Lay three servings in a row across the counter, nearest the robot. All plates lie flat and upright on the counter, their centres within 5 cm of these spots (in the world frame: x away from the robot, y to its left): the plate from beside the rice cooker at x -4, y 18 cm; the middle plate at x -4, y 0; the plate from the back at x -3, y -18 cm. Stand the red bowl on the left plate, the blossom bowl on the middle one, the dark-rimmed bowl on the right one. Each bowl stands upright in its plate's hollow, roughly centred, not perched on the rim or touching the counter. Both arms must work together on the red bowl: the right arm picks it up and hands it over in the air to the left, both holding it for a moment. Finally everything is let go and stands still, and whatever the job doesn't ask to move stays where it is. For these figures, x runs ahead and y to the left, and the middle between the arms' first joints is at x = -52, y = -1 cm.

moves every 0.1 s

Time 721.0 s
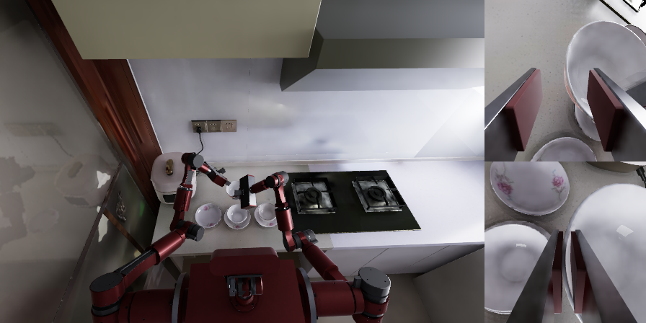C549 R494761412442579520496472596005e564758350 L485756434560579511551472419034e435739360

L518522502
L512516502
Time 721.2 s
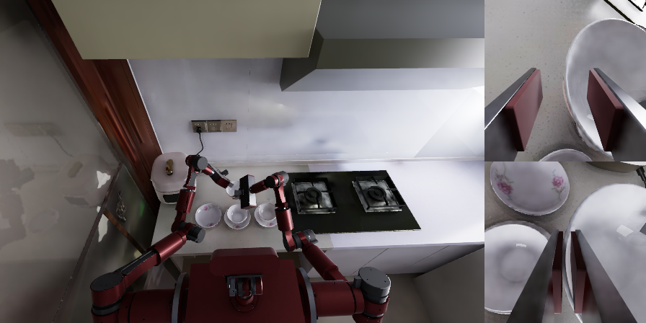C549 R494761412442579520496472596005e564758350 L489760434560579511551472419034e436741359

L509512501
L504506500500500500466
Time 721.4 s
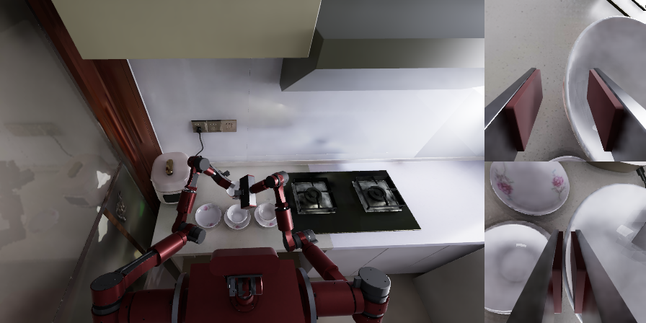C549 R494761412442579521496472596005e564758350 L490762434560579510551472419022e436741359

L501502500500500500466
L500501501500500500490
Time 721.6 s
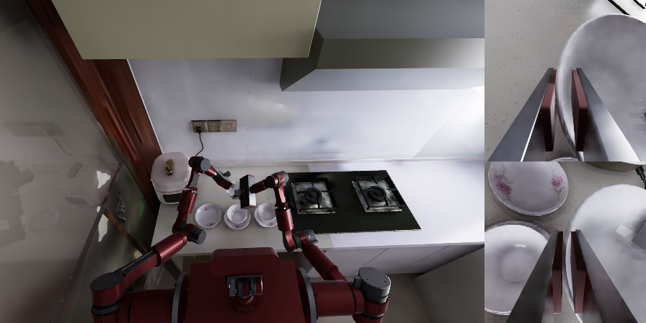C549 R494761412442579521497473596005e564759350 L491762434560579510551472419009e437741359

L500500501501500500491
L500500500501500500491
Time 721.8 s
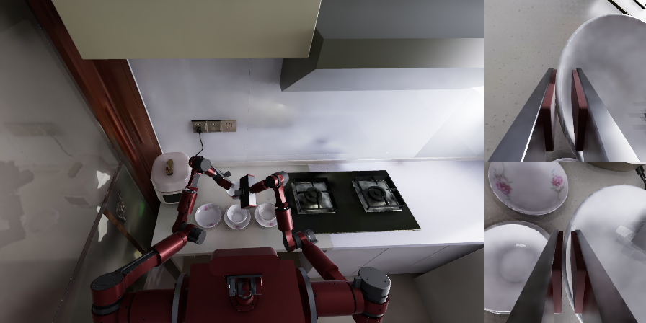C549 R494761412443579521496473596005e564759350 L491762434560579510551472418009e437741358

L500500500500500500491
hold
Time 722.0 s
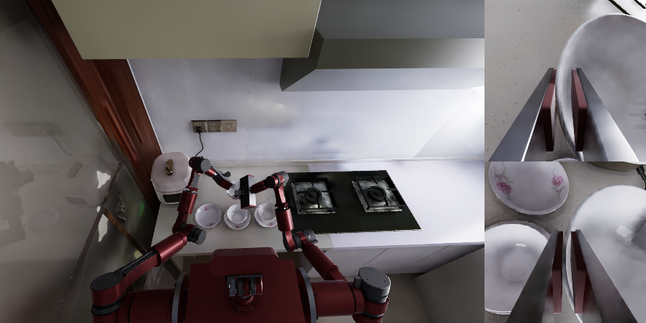C549 R494762412442579520496473596005e564759349 L491763434560579510551472419009e437742358

hold
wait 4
R500500500500500500521
